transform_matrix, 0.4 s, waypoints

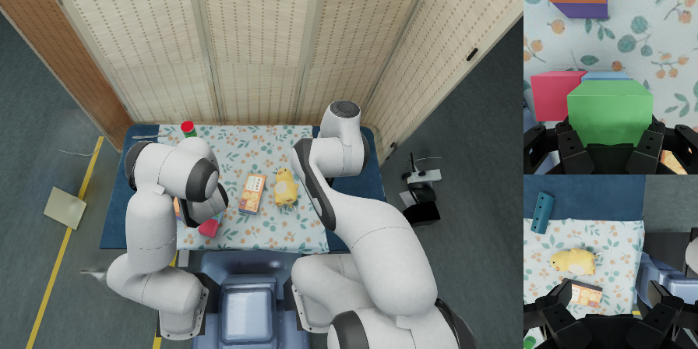R 329 -256 505, -1 -3 -100, -100 -1 1, 85. L 372 168 125, 1 0 -100, 95 -30 1, 61. Camera -92 -26 1340, 45 -3 -89, -4 -100 1
right matrix: 0.006 -1.000 -0.013 0.329 -0.999 -0.005 -0.032 -0.256 0.032 0.013 -0.999 0.505; gripper: 0.085
left matrix: 0.303 0.953 0.013 0.372 0.953 -0.303 -0.004 0.168 0.000 0.014 -1.000 0.125; gripper: 0.061

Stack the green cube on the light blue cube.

left matrix: 0.302 0.953 0.006 0.370 0.953 -0.302 0.005 0.169 0.006 0.004 -1.000 0.113; gripper: 0.021
